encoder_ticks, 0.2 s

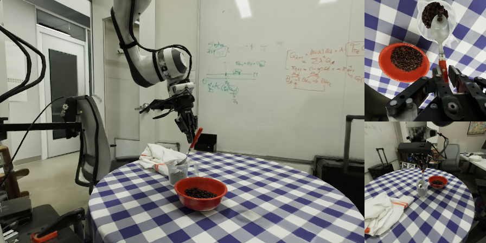R joints 7 19 3 -118 -26 134 110, 588 46 178, 6 -28 -96, 99 17 1, 15. Camera 30 -392 306, 75 65 -9, 66 -75 1
2125,2266,2081,710,1749,3569,3299,15

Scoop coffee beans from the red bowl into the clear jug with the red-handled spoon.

2229,2273,2061,728,1596,3454,3472,0
